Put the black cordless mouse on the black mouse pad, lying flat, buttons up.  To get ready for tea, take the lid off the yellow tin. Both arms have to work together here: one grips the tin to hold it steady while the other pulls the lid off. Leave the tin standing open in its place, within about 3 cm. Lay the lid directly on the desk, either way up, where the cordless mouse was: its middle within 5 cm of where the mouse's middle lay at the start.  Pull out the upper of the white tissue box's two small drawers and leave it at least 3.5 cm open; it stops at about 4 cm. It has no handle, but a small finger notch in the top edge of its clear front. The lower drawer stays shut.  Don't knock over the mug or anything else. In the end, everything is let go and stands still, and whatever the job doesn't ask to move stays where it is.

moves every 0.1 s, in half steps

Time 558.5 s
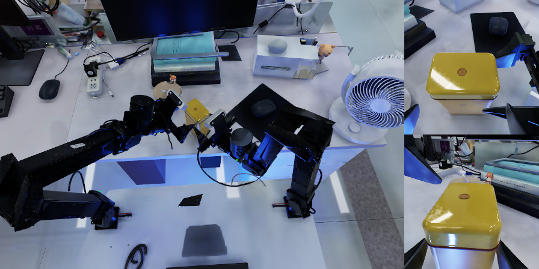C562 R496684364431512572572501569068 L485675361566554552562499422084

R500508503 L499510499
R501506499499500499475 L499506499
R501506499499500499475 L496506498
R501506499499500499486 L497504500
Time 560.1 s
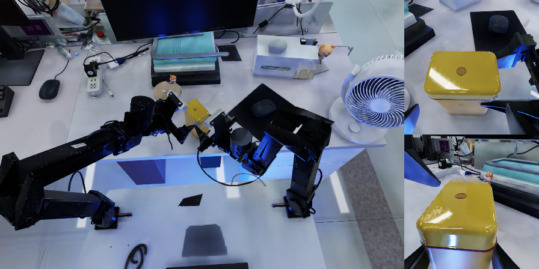C562 R496684365432512572573500569057 L485675361566554552562499422084

R501504501
R500504500
R499504499
hold
R500504500
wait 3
L500500500499502501486
L500500500499502501486
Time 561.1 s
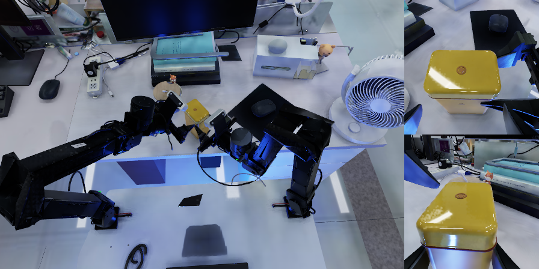C562 R496684365432512572572500569057 L485676361566555552562499422079

L501498499500500500492
L503496500
L500496503
L500496503
L499496501501500499517
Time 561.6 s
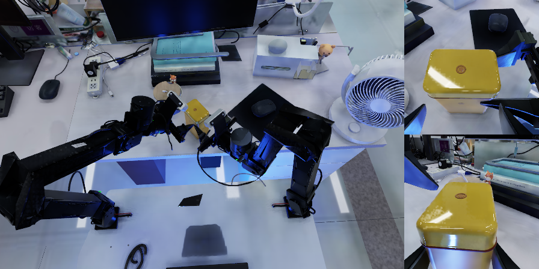C562 R496684365432512572572500569057 L485676361566555551562499422071

L499496501501500499517
L500498500500500500510
hold
hold
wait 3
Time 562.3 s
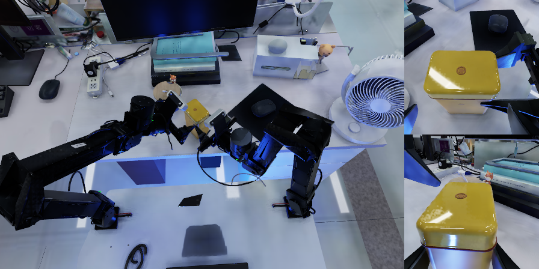C562 R496684365432512572572500569057 L485676361566555551562499422087

hold
hold
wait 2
L507502505
L512504510
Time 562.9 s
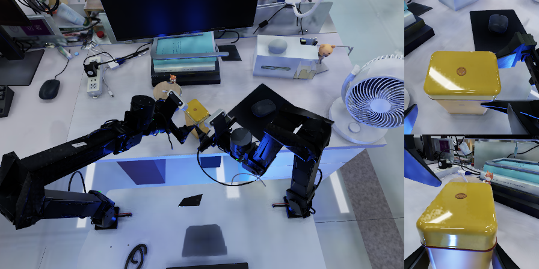C562 R496684365432512572572500569057 L486676362566555551562499422087

L516504515
L519502518
L520498519
L522498518
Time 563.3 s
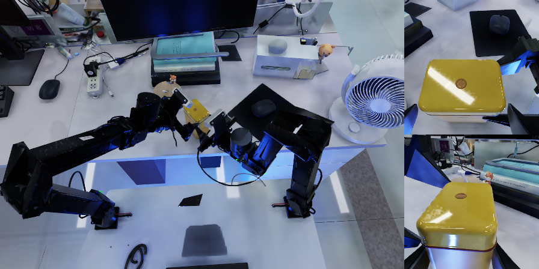C562 R496684365432512572573500569057 L489677365566556551562499421087

L522498518
L522500518
L522500518
L522498518
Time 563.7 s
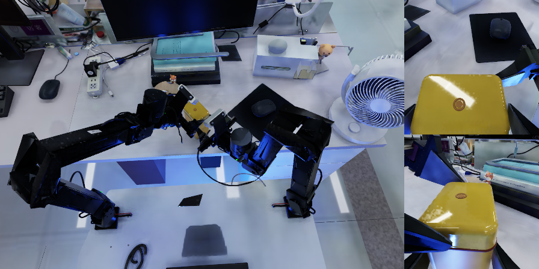C562 R496684365432512572573500569057 L493677368566556551562499421087

L514498512
L505498506
L503498503501498499481
L503498503501498499481
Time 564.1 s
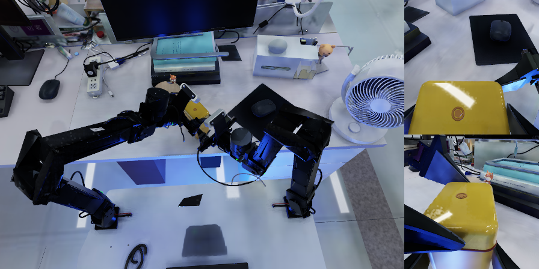C562 R496684365432512572573500569057 L494677368566555551562499421085

L500500503501498499484
L500500503501498499484
L500498503501498499484
hold
